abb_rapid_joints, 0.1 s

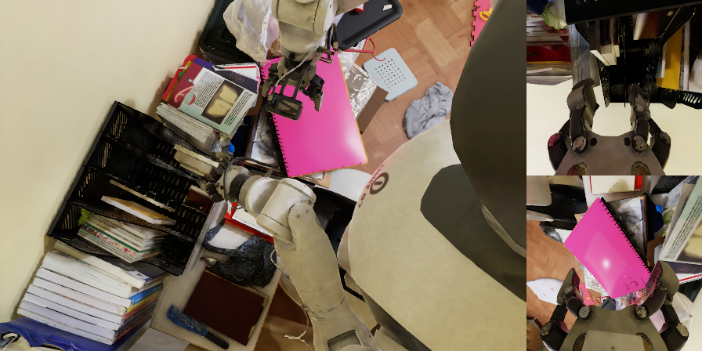R joints 22 -37 -28 -110 -5 -43 55, 326 -153 232, -17 32 -93, 98 15 -13, 120. L joints 91 -89 -54 -121 -71 -31 63, 407 82 208, 78 2 -62, -1 100 2, 55. Camera 229 135 987, 8 -14 -99, -85 -52 0
T_ROB_R: MoveAbsJ [22.1,-37.1,-28.1,-110.1,-4.9,-42.6,54.6], vmax, fine, tool0;
T_ROB_R: g_MoveTo 120.2;
T_ROB_L: MoveAbsJ [90.6,-89.1,-54.0,-120.5,-71.2,-31.2,63.4], vmax, fine, tool0;
T_ROB_L: g_MoveTo 55.2;

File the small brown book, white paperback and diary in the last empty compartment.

T_ROB_R: g_MoveTo 119.8;
T_ROB_L: MoveAbsJ [93.3,-84.9,-52.6,-126.4,-69.6,-29.1,63.7], vmax, fine, tool0;
T_ROB_L: g_MoveTo 56.1;
